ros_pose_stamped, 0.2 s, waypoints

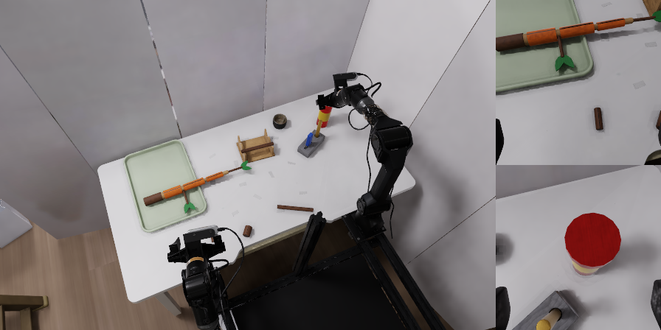R 438 -389 218, 58 -14 -80, -22 -98 0, 89. L 90 280 247, 78 -16 -60, -19 -98 2, 100. Camera -333 279 1292, 49 -20 -85, -38 -92 -1
right_pose: {position: {x: 0.4381, y: -0.3892, z: 0.2185}, orientation: {x: 0.943, y: -0.105, z: 0.312, w: 0.037}}
right_gripper: {position: 0.0892}
left_pose: {position: {x: 0.0901, y: 0.2797, z: 0.2469}, orientation: {x: 0.891, y: -0.084, z: 0.443, w: 0.050}}
left_gripper: {position: 0.0998}

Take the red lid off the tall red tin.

right_pose: {position: {x: 0.4527, y: -0.4003, z: 0.2076}, orientation: {x: 0.942, y: -0.111, z: 0.313, w: 0.040}}
right_gripper: {position: 0.0887}
